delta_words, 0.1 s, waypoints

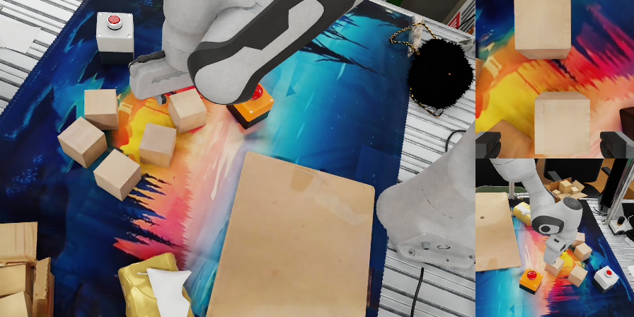R 6 640 483, -1 100 -1, 89 1 45, 78. Camera 737, 15 87 47, 98 -17 0

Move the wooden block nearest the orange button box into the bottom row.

R left 1 down 5 away 1 ccw 1
